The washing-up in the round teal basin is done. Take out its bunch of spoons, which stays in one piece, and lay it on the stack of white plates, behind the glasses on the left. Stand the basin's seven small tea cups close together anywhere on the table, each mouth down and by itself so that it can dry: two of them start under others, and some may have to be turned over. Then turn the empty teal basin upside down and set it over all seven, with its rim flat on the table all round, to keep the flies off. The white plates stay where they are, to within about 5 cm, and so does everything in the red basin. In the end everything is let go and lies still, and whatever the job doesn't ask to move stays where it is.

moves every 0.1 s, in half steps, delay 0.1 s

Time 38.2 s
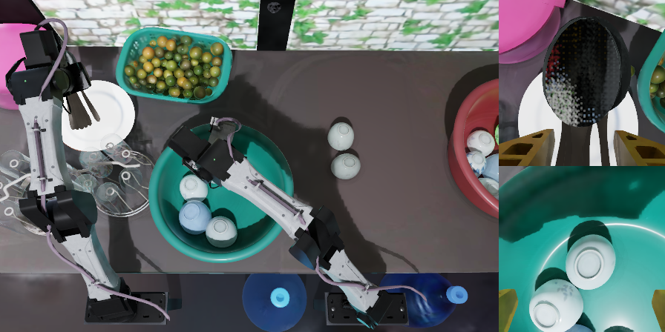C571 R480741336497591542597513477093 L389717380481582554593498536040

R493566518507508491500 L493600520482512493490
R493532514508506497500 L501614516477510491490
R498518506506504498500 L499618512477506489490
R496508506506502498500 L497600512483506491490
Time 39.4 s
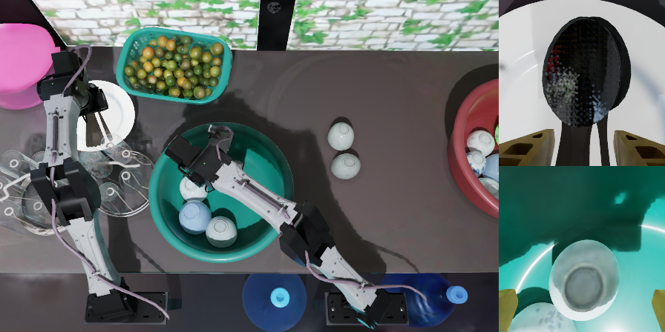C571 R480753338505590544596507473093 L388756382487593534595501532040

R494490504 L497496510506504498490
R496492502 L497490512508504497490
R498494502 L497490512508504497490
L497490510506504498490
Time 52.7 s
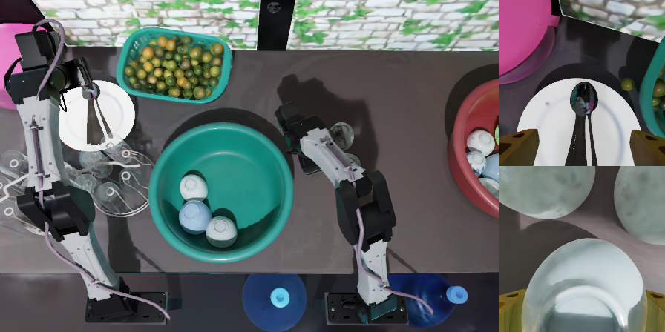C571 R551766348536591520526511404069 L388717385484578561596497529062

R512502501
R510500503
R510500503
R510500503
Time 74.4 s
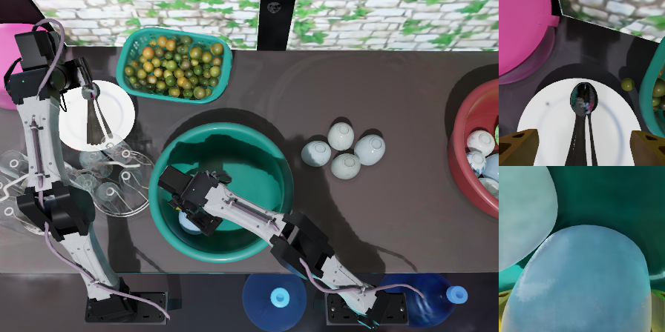C571 R465767302480598495577512437082 L388716385484578561596497529062

R488424507
R481400513503500508490
R507398518503506508490
R533410518500512506490
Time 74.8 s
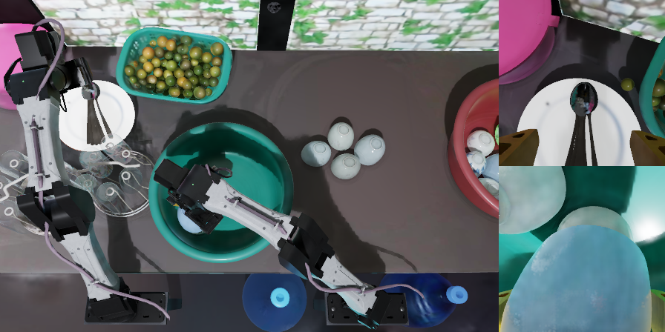C571 R466753302480598495577512437082 L388716385484578561596497529062

R580414521498520502490
R608392531500530506490
R629384534503536508490
R634396529501538508490
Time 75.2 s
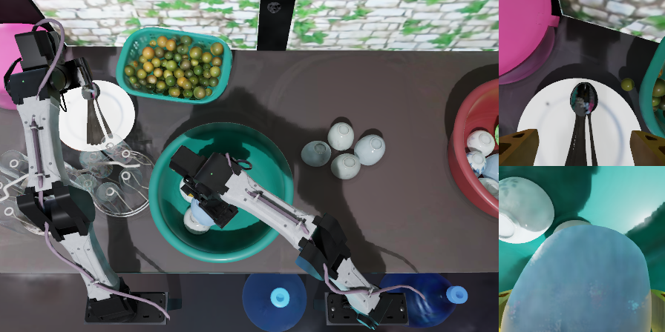C571 R479740305481598496570511429082 L388716385484578561596497529062

R640432527498542504490
R644460527496544502490
R650484528494550500490
R648492532496554502490
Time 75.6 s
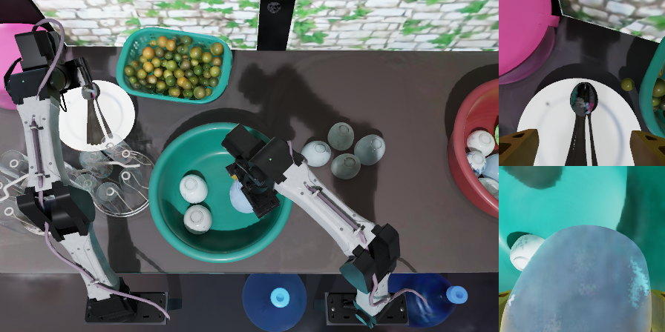C571 R505728309479598501551512415082 L388716385484578561596497529062

R649496534498556504490
R649496534498558504490
R649498534498562504490
R649502534498564504490
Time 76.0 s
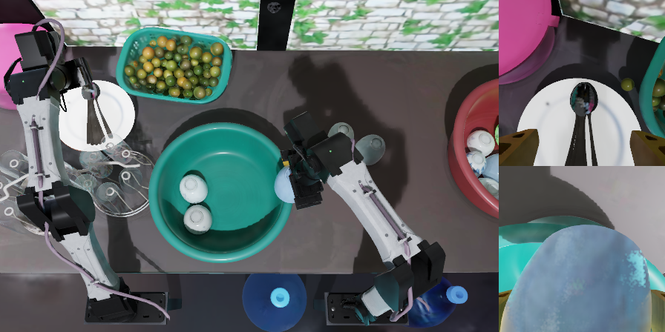C571 R532728314480598507520512403082 L388716385484578561596497529062

R645514535498564504490
R645524535498564504490
R642538533498564504490
R640548531498564504490
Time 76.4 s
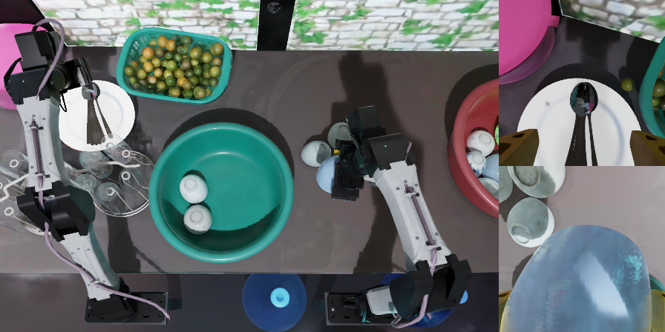C571 R559730320483597515483512402082 L388716385484578561596497529062

R638552529498562506490
R638554527498560506490
R616568524496550506490
R592588520494540506490
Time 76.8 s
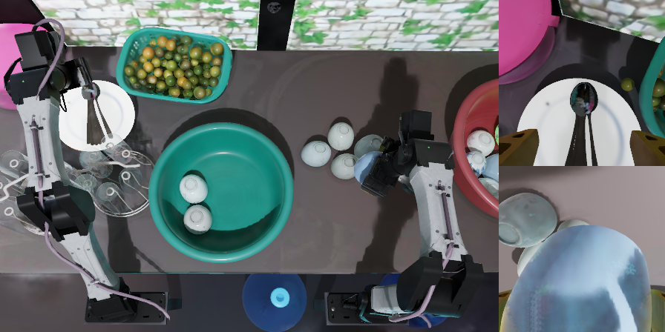C571 R584737325489597524449515415082 L388716385484578561596497529062

R549610511490524507490
R522618503488512507490
R504608498490506507490
R500598494490504505490
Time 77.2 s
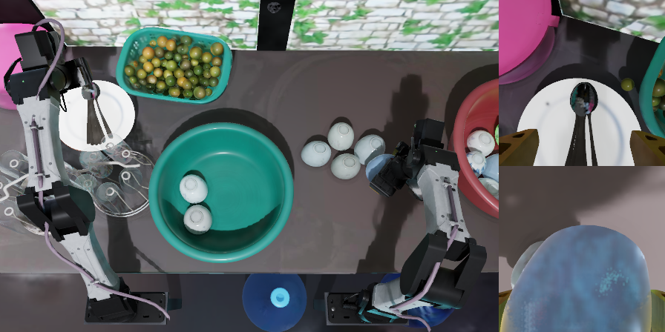C571 R593753327492596525439515422082 L388716385484578561596497529062

R500576494492502505490
R500562494492502505490
R500546496492502505490
R500540496492502505490
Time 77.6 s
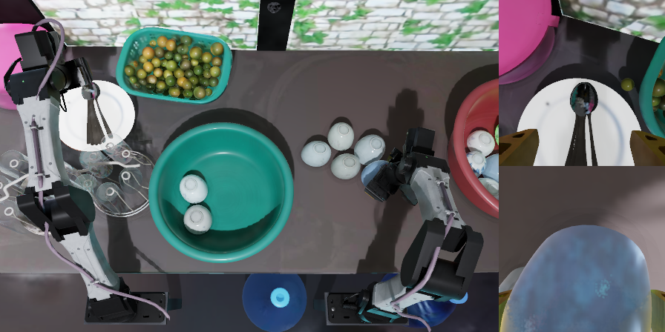C571 R593762327492597524438514423082 L388716385484578561596497529062

R500530498494502504490
R500526498494502504490
R500522498494502504490
R502522498494502504490
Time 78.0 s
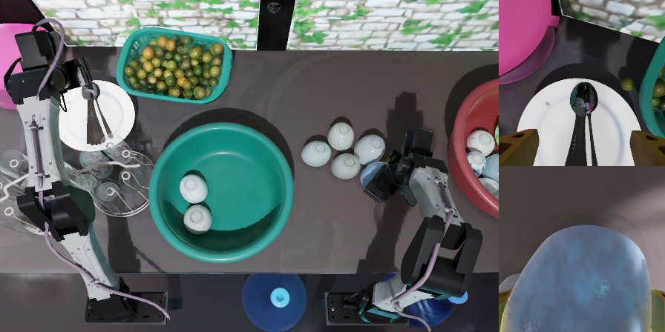C571 R593764327491597524438513423082 L388716385484578561596497529062

R500520498494502504490
R500520498494502504490
R500516500
R500508502
hold
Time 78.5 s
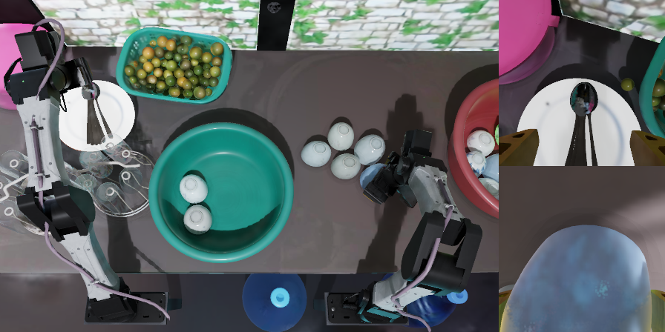C571 R593767326491597521437511423082 L388716385484578561596497529062

hold
hold
hold
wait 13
R500498502502500500514
